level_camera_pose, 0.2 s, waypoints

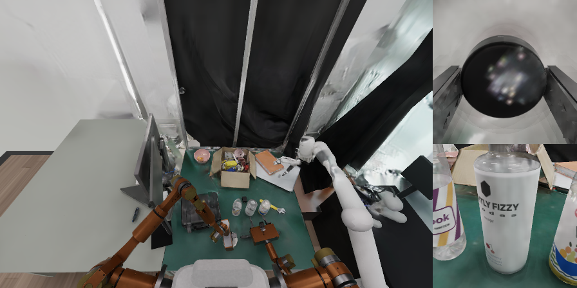R 275 1187 420, -22 19 96, 97 0 22, 81. L 90 1255 310, 17 99 2, 12 0 -99, 40. Camera 1329, 0 74 68, 100 0 0
R569797355478519596597500522081 L522814327517599502512500401040

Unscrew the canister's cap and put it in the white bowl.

R569797355479519596598500522080 L522815327518598500511498401029
